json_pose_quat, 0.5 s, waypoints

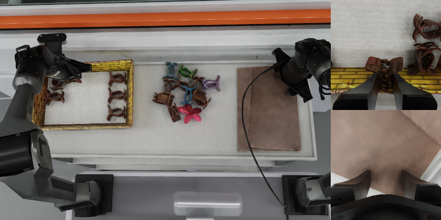R 310 -270 -60, 4 2 -100, 90 44 4, 51. L 356 353 -12, 24 0 -97, 0 100 0, 20. Camera 3 0 846, 25 8 -96, -2 -100 -9
{"right": {"position": [0.310, -0.270, -0.060], "rotation": [0.012, 0.528, 0.849, 0.018], "gripper": 0.051}, "left": {"position": [0.356, 0.353, -0.012], "rotation": [0.123, 0.001, 0.992, -0.001], "gripper": 0.020}}

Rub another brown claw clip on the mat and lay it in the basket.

{"right": {"position": [0.299, -0.272, -0.060], "rotation": [-0.002, 0.520, 0.854, 0.002], "gripper": 0.050}, "left": {"position": [0.355, 0.352, -0.037], "rotation": [0.132, 0.005, 0.991, -0.015], "gripper": 0.000}}
